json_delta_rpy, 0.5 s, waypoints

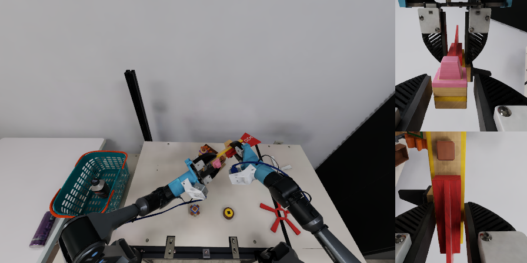R 328 -128 338, 86 39 -32, 17 36 92, 31. L 278 -48 315, 51 -83 24, -16 -37 -92, 47. Camera -87 36 853, 70 -2 -71, 1 -100 3

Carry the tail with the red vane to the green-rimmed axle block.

{"right": {"position": {"x": -3.0, "y": 0.1, "z": 11.5}, "rotation": {"roll": 1.2, "pitch": -1.8, "yaw": 0.5}, "grip": 0.00}, "left": {"position": {"x": 0.0, "y": -0.1, "z": -0.4}, "rotation": {"roll": 0.0, "pitch": 0.1, "yaw": 0.0}}}
